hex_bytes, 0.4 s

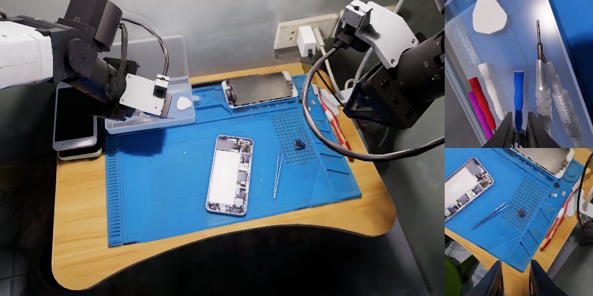R 188 341 234, -25 94 25, 71 0 71, 24. L -152 511 348, 23 93 30, -21 35 -91, 13. Camera 548, 2 90 44, 100 -3 0

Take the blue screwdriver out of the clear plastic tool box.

800800800800800800C148047F487D800800800E01
